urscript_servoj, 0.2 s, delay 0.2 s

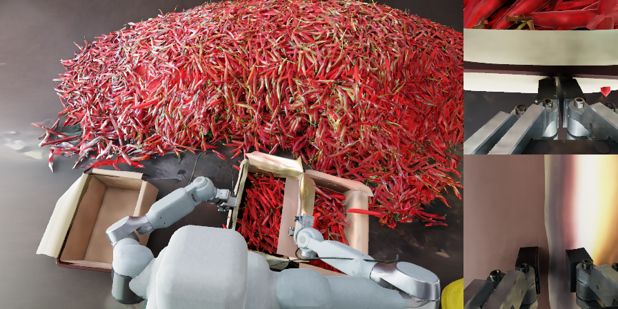R joints 8 6 -97 123 109 -7 39, 254 -342 195, 25 -1 -97, -11 -99 -2, 19. L joints 40 -62 24 -96 19 38 64, 335 -35 170, -4 -46 -89, -100 7 1, 3. Camera 33 -37 1537, 40 3 -92, 10 -99 2
servoj([0.1437, 0.0982, -1.7014, 2.1437, 1.9003, -0.1302, 0.6820]) # right
rq_move(208) # right
servoj([0.7053, -1.0808, 0.4122, -1.6736, 0.3350, 0.6653, 1.1105]) # left
rq_move(248) # left

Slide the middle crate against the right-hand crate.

servoj([0.1467, 0.1082, -1.6955, 2.1436, 1.9163, -0.1270, 0.7072]) # right
rq_move(210) # right
servoj([0.7172, -1.0769, 0.3763, -1.6872, 0.3559, 0.6538, 1.1404]) # left
rq_move(247) # left
